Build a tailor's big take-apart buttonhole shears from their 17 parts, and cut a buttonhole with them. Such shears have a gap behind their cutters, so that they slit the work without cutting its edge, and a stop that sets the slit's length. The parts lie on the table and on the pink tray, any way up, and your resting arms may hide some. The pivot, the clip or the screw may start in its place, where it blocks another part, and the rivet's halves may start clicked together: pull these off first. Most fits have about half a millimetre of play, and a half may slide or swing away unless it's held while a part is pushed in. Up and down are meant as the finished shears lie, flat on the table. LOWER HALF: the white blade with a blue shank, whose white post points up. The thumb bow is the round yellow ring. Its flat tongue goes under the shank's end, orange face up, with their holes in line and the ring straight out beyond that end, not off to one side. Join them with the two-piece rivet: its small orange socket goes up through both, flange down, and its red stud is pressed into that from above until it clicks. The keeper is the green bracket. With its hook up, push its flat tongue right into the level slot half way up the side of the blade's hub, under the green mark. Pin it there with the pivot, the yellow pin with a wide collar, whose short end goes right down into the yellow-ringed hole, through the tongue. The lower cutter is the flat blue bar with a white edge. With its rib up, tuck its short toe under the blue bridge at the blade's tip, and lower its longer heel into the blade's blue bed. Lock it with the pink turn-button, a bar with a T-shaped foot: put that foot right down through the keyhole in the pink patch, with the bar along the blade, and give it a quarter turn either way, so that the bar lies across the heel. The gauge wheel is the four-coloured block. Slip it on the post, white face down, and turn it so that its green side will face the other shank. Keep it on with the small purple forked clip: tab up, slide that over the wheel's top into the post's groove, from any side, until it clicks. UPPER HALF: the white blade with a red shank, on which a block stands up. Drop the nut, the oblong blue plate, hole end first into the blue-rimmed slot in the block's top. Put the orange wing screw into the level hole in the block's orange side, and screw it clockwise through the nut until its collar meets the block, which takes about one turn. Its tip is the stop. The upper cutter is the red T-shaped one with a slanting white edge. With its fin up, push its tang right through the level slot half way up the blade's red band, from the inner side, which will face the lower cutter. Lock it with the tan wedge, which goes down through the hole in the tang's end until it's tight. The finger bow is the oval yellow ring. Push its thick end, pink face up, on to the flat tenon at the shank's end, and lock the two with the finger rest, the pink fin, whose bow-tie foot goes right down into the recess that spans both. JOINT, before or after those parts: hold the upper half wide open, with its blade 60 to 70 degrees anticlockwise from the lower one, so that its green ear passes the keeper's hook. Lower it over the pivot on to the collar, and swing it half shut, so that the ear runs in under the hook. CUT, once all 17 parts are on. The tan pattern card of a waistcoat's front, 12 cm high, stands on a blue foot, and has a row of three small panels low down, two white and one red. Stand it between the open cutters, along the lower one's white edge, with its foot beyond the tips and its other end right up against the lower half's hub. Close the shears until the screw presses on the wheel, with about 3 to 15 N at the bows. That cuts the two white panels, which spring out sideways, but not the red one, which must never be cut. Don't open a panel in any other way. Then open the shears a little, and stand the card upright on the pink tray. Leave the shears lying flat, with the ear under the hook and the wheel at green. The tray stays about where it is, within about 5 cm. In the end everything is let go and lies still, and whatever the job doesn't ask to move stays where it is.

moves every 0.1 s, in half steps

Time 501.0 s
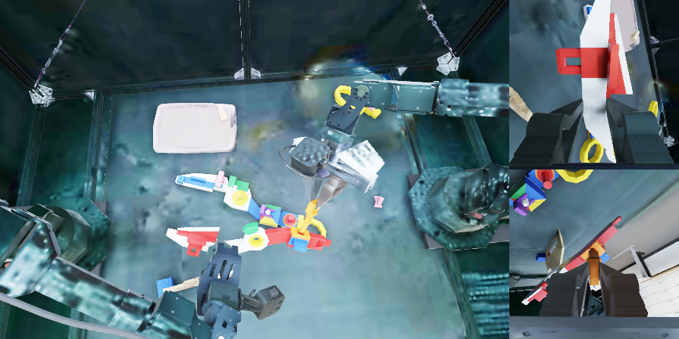C568 R527647290471571435571471436010 L482664275498566575530429564024

R494502495490522479491
R494504495490522479491
R494504495490520481491
R494504495490520481491
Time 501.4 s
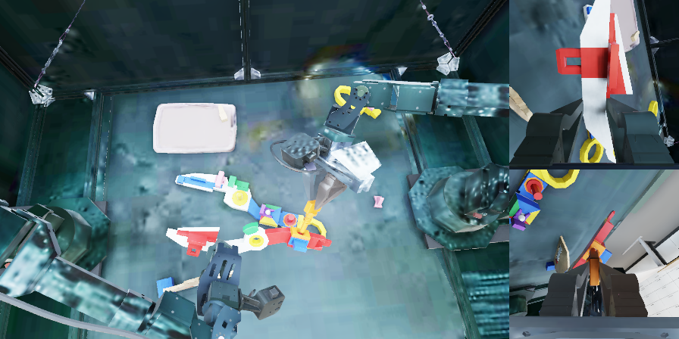C568 R526647289471570435555457428010 L482664275498566575530429564024

R494504495490522479491
R494504495490522479491
R496504496490522479491
R496506496490522481491
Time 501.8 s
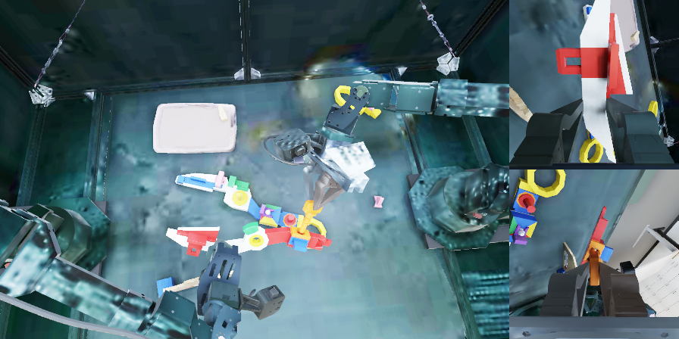C568 R526647289471570435536446424010 L482664275498566575530429564024

R496506496490522481491
R496504496490522481491
R496504496490520479491
R498504496488520479491
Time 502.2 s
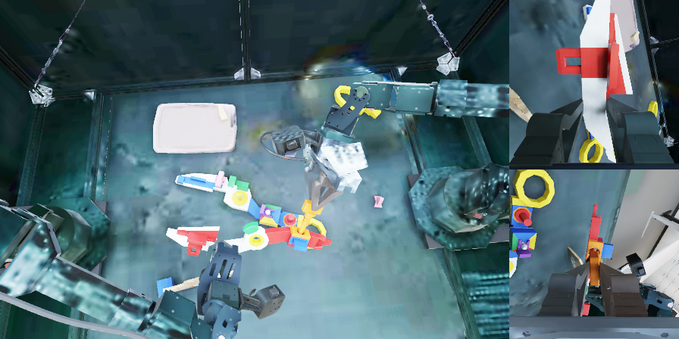C568 R526648289470570435520438424010 L482664275497566575530429564024

R496506496490522479491
R496506496490522479491
R496506496490522479491
R496506496490520481491
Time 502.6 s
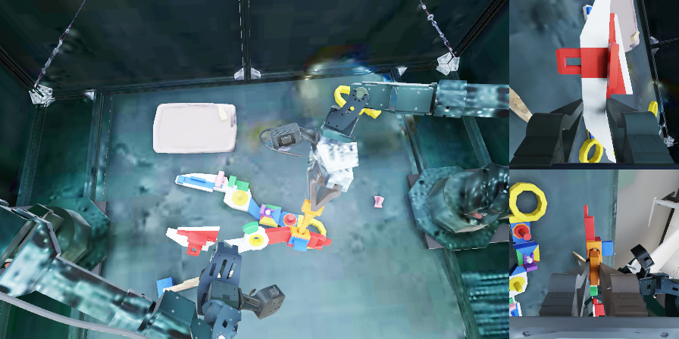C568 R526648289470570435497431427010 L482664275497566575530429564024

R499506494490520481491
R496506496490522481491
R496504496490522479491
R498504496490522479491
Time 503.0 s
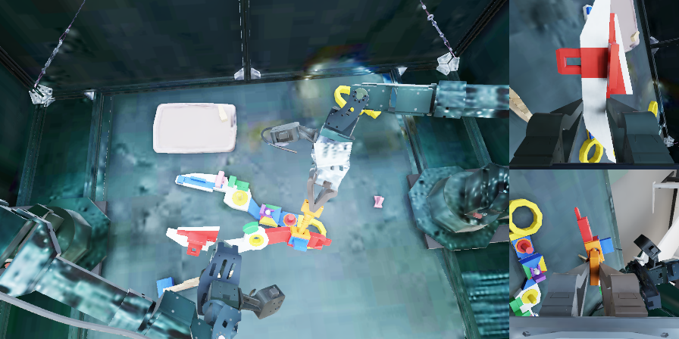C568 R526648289470570435477428434010 L482664275497566575530429564024

R498504496490520481491
R498504496490520481491
R498504496490522481491
R498504496492522479491
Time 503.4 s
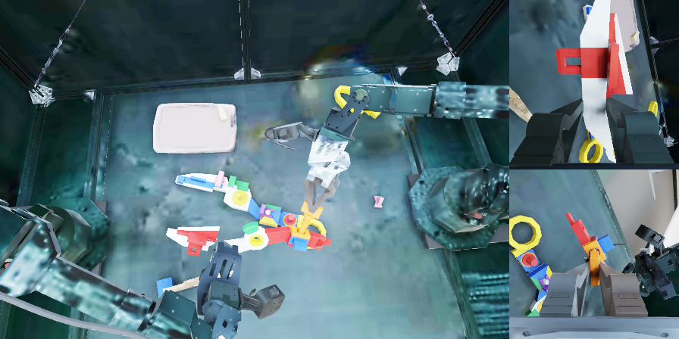C568 R526648288469569435458429444010 L482664275497566575530429564024

R496502496492520481491
R498502496492518483491
R498502496497510490491
R498502496
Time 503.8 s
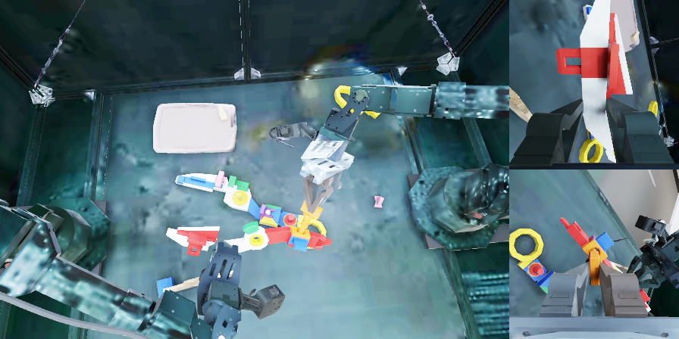C568 R525648288469569435445431453010 L482664275497566575530429564024

R498502496
R498502496
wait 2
R498500496
hold
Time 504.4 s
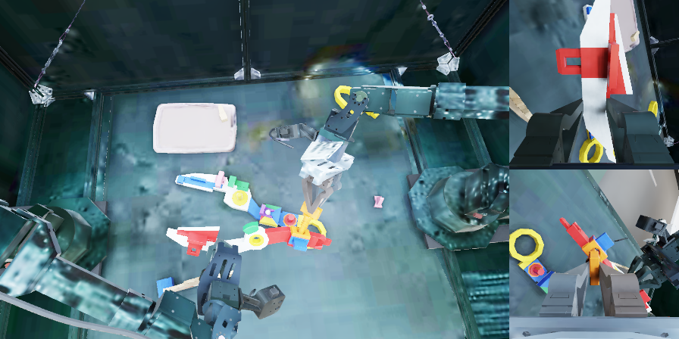C568 R525649288469570435445432452010 L482664275497566575530429564024

hold
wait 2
R498502498505490511508
R498502498508480519500
R498502500510474523500
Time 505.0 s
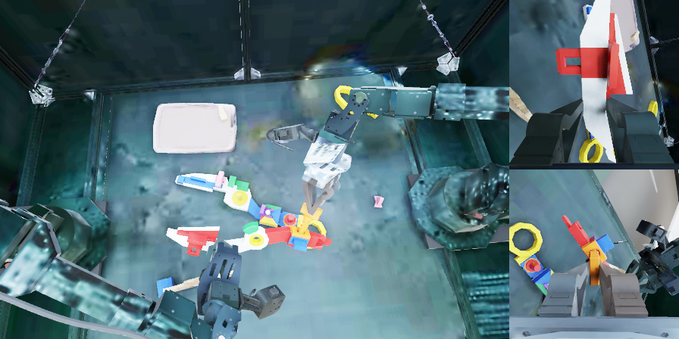C568 R525649288470570435454430445011 L482664275497566575530429564024

R498504500510474523500
R496502500510474523500
R496502498512474523500
R496502498512472523500
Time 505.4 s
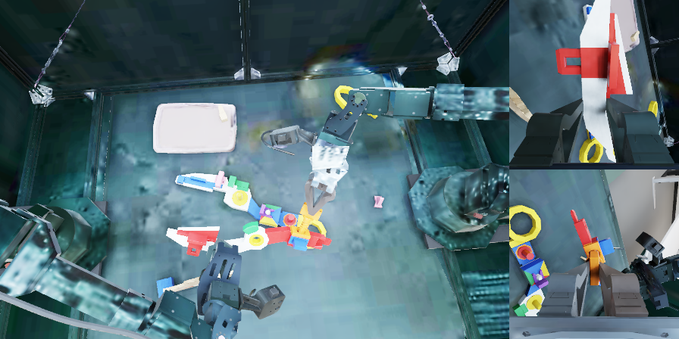C568 R525649287470570435475428435011 L482664275497566575530429564024

R496502498512472523500
R496504500512472523500
R494502497511472525500
R496502498511472525500
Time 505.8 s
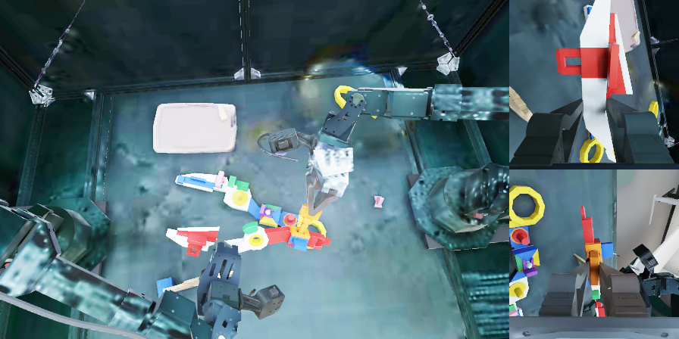C568 R525650287470570435498431427011 L482664275497566575530429564024

R496502498511472525500
R496502498512472523500
R494502495512472523500
R497504494512472523500
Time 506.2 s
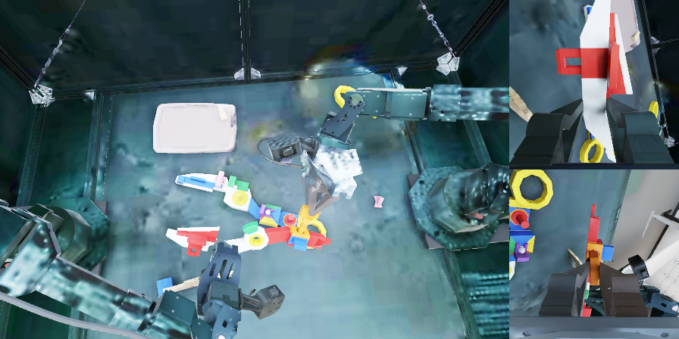C568 R525650287471570435521439424011 L482664275497566575530429564024

R497504494512472523500
R496504496512472523500
R496504496512472523500
R496502496511472525500
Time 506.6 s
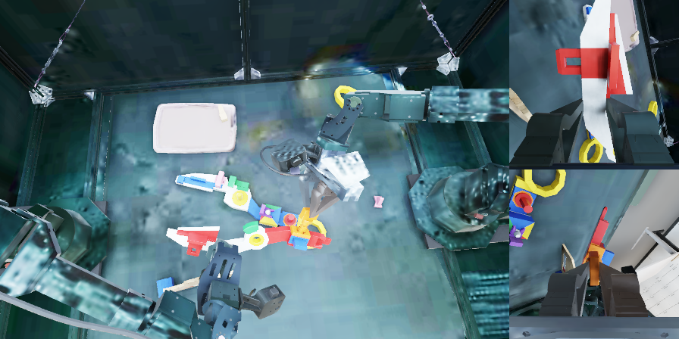C568 R525651287472571435543449426011 L482664275498566575530429564024

R496502498511474525500
R494502497510474523500
R496502498510474523500
R496502498510474523500
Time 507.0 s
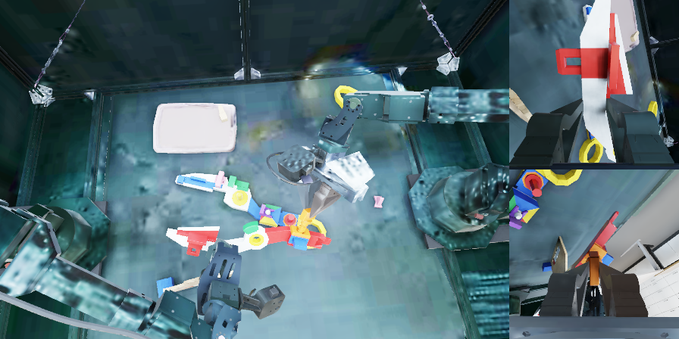C568 R525651287471571435563463431011 L482664275497566575530429564024

R496502496512472523500
R497502494512472523500
R497502494512472523500
R497502494512472523500
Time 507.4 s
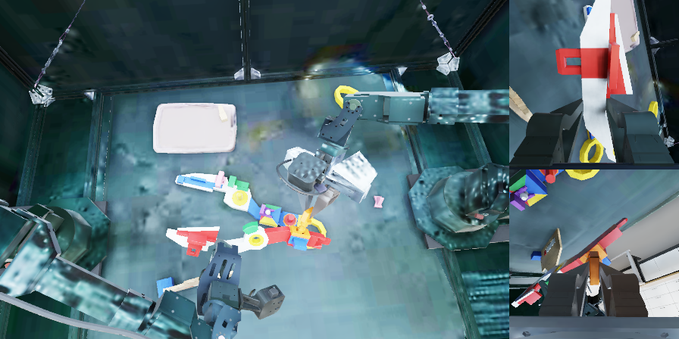C568 R524651286472571436578479442011 L482664275497566575530429564024

R496502496512472523500
R496504496510472523500
R496504496510474523500
R496504496510474523500
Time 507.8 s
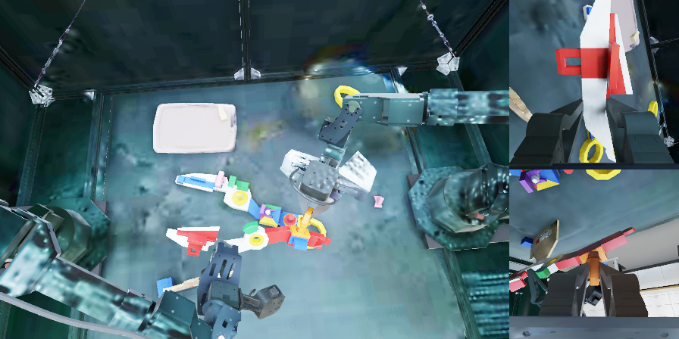C568 R524652286472572436590496456011 L482664275497566575530429564024

R498504496510474523500
R500504496510474523500
R500504496510474521500
R501506494510474521500
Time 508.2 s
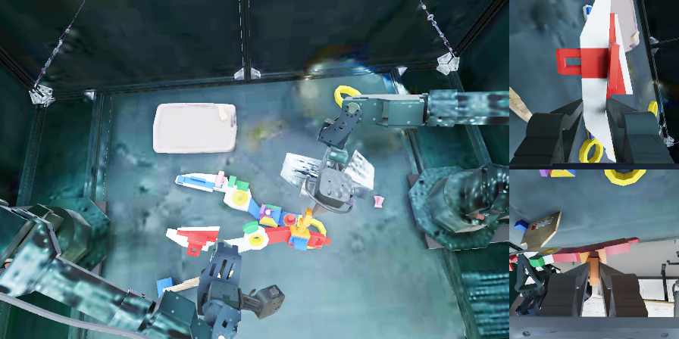C568 R524652286472572437595513473011 L482664275497566575530429564024

R501504494510474521500
R500504496510474523500
R500504496510474523500
R500506496510476521500
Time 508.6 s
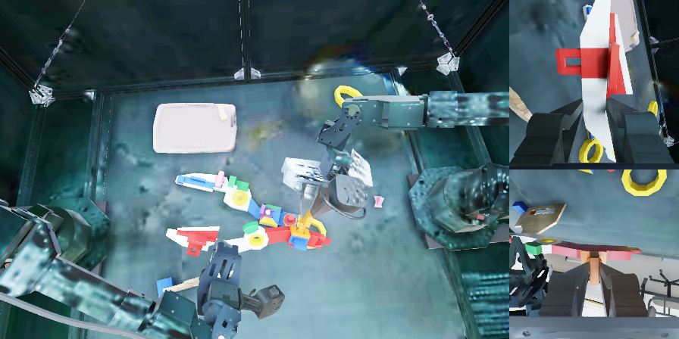C568 R523653286472572437595529491011 L482664275497566575530429564024

R503504494508476521500
R503506494508476521500
R502504496510476523500
R502502496510476523500
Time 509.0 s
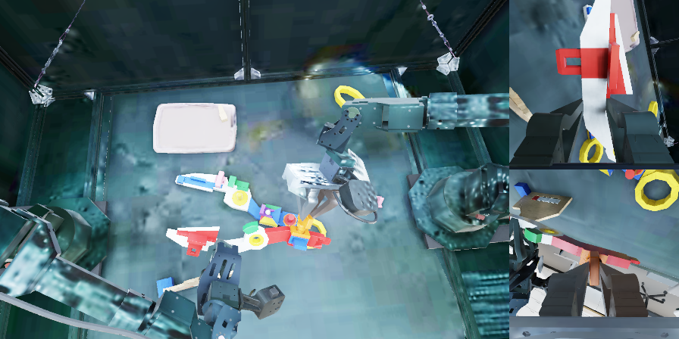C568 R523653285472573437591542507011 L482664275497566575530429564024

R502502496510474523500
R502500496505484513500
R504500496500496504500
R504500498
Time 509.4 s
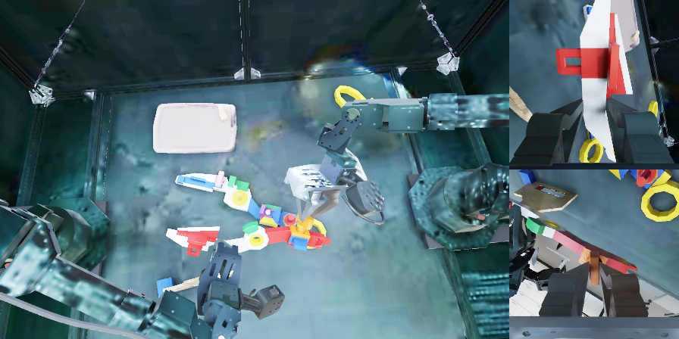C568 R523653285472573437584550520011 L482664275497566575530429564024

hold
R504500498
R504500498
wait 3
R504498498
hold
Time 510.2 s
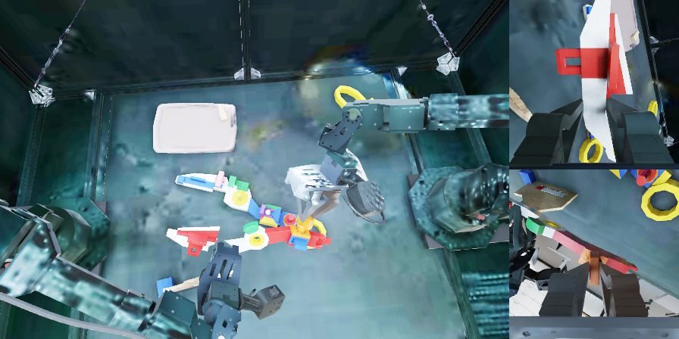C568 R523653285471572437584550519011 L482664275498566575530429564024

hold
R502500498503490508500
R502502498508480517500
R500502498512474521500
R500502498512474523500
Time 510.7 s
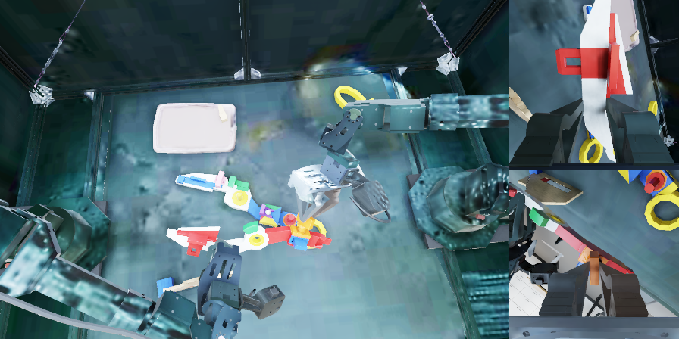C568 R523653285471572437575558531011 L482664275498566575530429564024

R500502496512472523500
R500502496512474523500
R501504494512474521500
R500504496512476521500
